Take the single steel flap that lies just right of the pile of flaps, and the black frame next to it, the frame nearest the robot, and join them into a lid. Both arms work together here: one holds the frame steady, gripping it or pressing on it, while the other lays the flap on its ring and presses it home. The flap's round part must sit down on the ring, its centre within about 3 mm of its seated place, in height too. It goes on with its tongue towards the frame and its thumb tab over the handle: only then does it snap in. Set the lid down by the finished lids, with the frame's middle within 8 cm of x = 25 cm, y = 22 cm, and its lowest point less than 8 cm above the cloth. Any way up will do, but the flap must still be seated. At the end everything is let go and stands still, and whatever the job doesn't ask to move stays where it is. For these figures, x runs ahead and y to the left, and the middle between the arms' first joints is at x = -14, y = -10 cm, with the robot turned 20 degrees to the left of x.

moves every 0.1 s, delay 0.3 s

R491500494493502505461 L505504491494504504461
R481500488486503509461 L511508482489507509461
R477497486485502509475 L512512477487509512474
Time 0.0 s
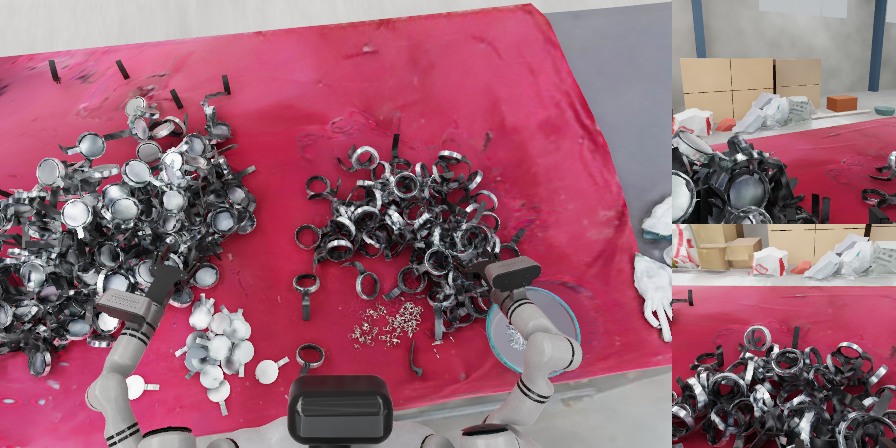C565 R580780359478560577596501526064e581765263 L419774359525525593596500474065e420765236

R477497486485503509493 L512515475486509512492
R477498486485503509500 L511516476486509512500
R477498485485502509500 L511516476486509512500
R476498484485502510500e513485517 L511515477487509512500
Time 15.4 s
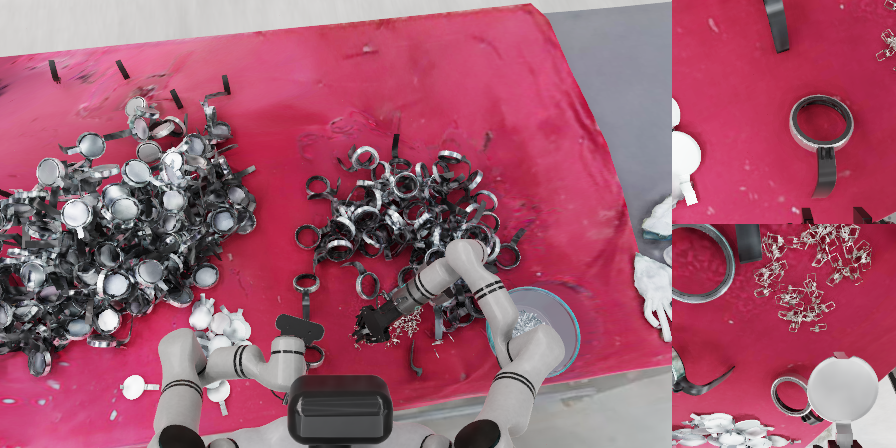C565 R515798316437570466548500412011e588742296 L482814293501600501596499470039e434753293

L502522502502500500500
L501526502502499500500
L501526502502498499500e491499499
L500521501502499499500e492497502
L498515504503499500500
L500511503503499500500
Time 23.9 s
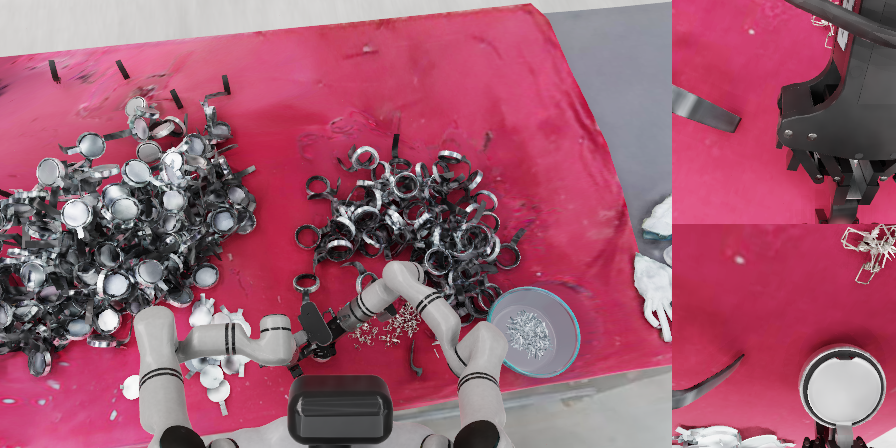C565 R486818312435568465548500412011e567751297 L478828308504600502548500412017e423740301

R499494499 L495501499
R499495499 L496501499
R499496500 L497501500
R500497501
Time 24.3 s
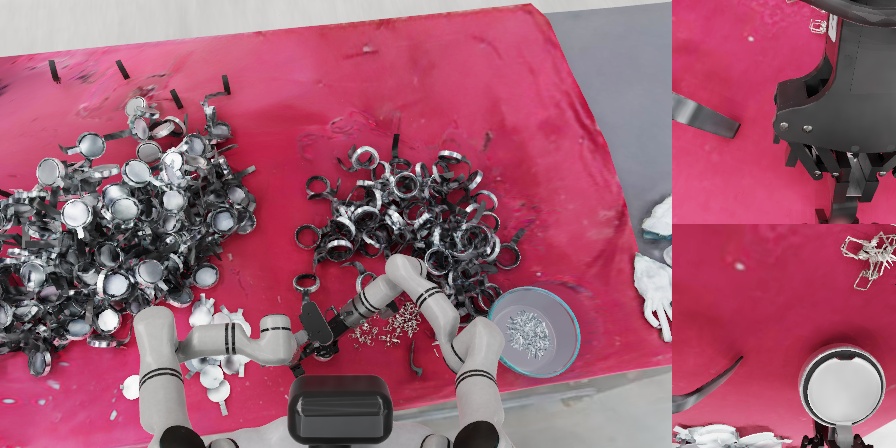C565 R487817312435566462549498413011e565749299 L479828308505600503547500412017e423740301

R500497501
R499498502
hold
hold
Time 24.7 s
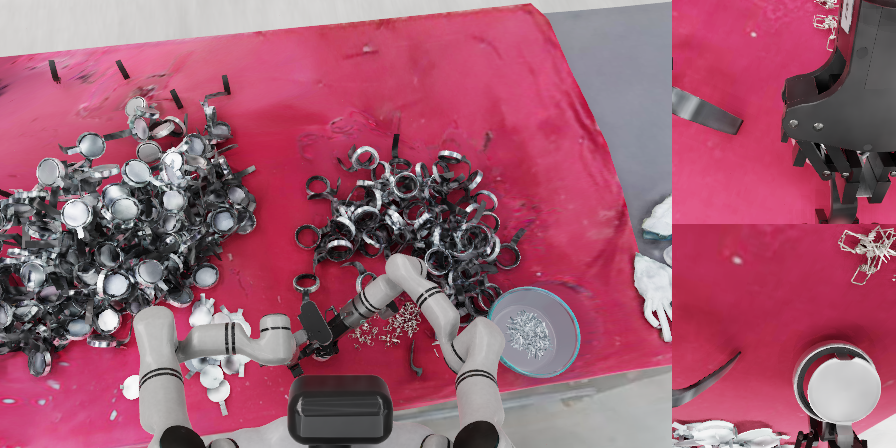C565 R487816312435565461549498413011e565749299 L478828308504600503548500412017e423740301

hold
hold
R499501501500500502490
R499502502
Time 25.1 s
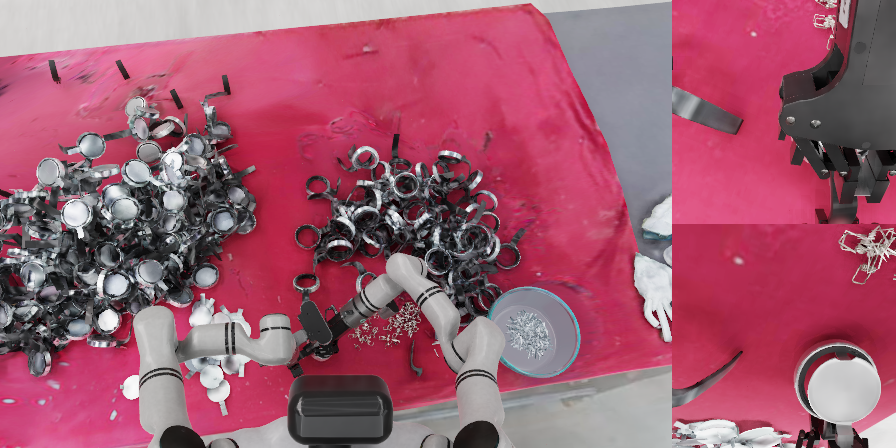C565 R487816312434565462549498413011e565749299 L478828308504600503548500412017e423740301

R500502500
hold
hold
hold
R499501499499500501490
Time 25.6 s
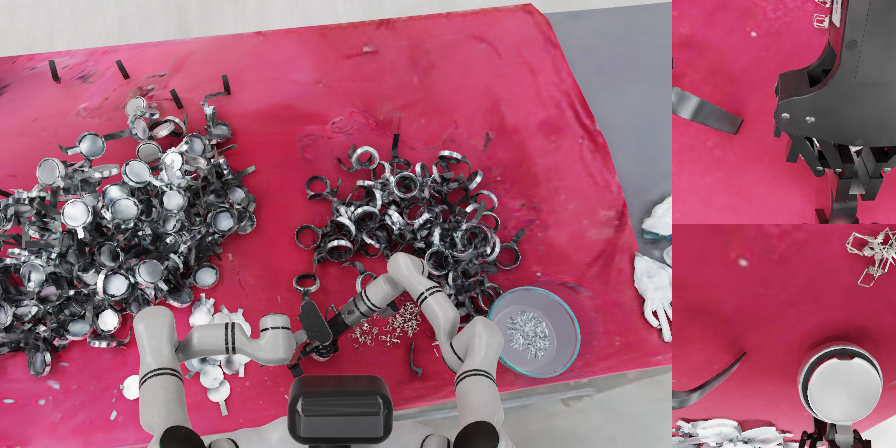C565 R487816313433564462549499413011e564749299 L478828308504600503548500412017e423740301

R499502499
R499502499
R498503499499500502490
R497504499
R497504499
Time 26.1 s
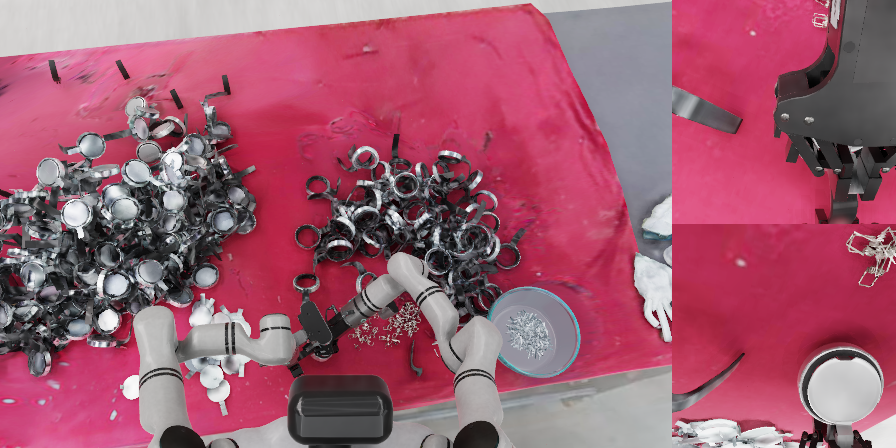C565 R487817313433563461549498413011e564749299 L478828308504600502548500412017e423740301

R498503499
R499502499
hold
hold
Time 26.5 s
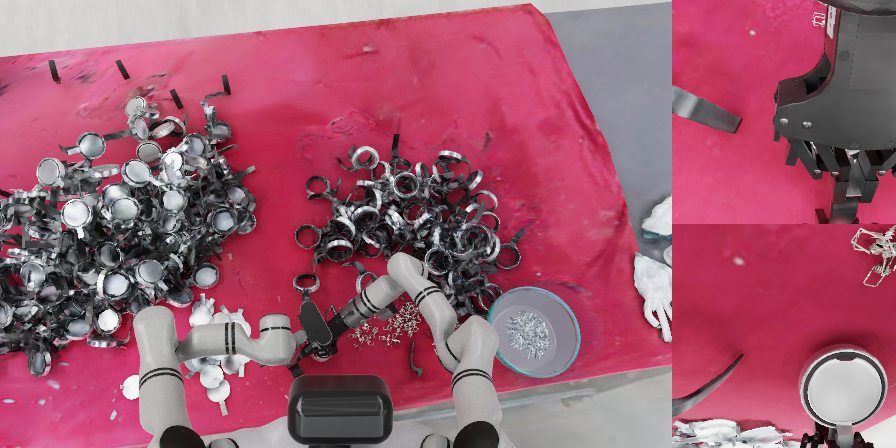C565 R486818312432562461549498413011e562749300 L478828308504600502548500412017e423740301

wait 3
R500501500500500500516
R500501500500500500516
R500501500500500500512
hold
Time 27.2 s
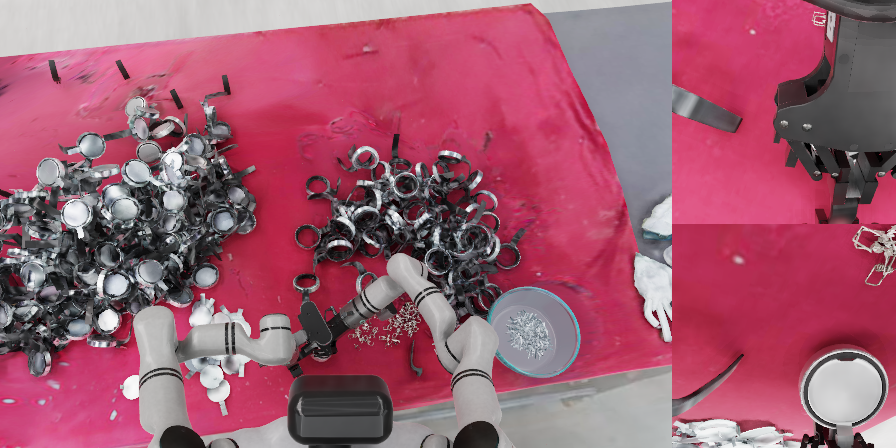C565 R486818312432562461549498413012e562749299 L478828308504600502548500412017e423740301

hold
hold
hold
R510492505
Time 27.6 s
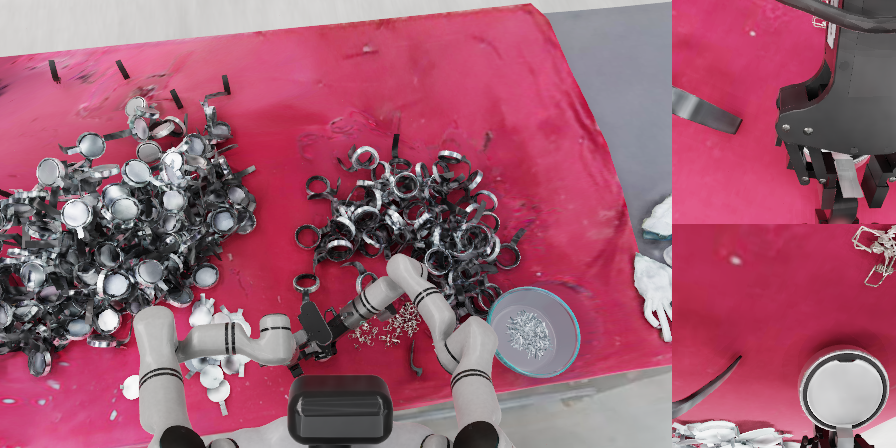C565 R486818312432562461549498413025e562749300 L478828308504600502548500412017e423740301

R519485509
R525481511 L494491501500498500490
R528480510 L489482502500497500490
R530480510 L484479507500497500490
R530480508 L483480510500497500490
R530480507 L482483514500496500490
